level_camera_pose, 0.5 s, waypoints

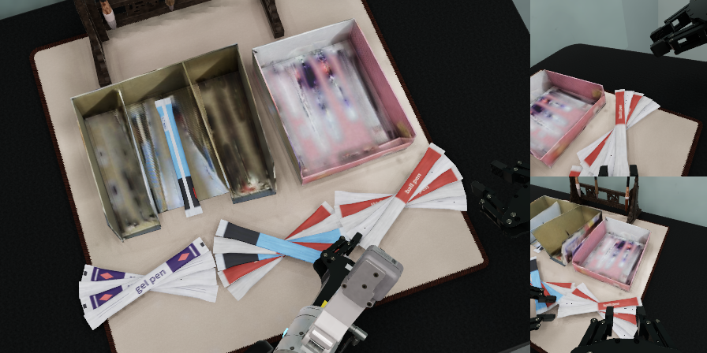R 264 852 289, -61 47 64, 72 -1 69, 28. L 128 950 230, 46 49 74, 81 12 -58, 28. Camera 1000, 0 95 33, 100 0 0
R566713322439547564572499569028 L532737307546549574581512442028

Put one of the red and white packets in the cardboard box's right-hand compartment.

L534742310546549574580512441028
